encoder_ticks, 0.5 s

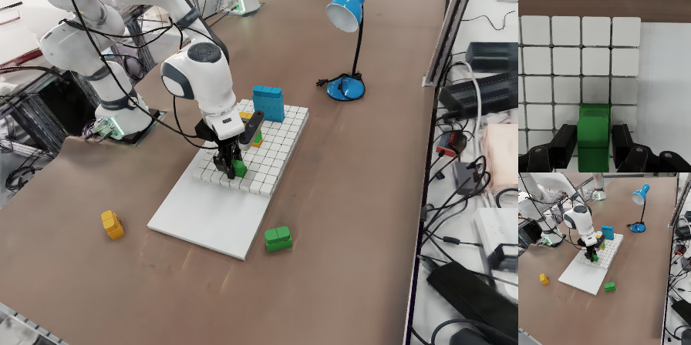R joints -10 14 -5 -136 1 151 -16, 492 -128 58, 0 -1 -100, 2 -100 1, 36. Camera 857 -626 722, -33 57 -75, 92 37 -12
1939,2213,1994,500,2061,3766,1871,36

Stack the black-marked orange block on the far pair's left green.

1935,2116,1986,497,2057,3672,1878,62
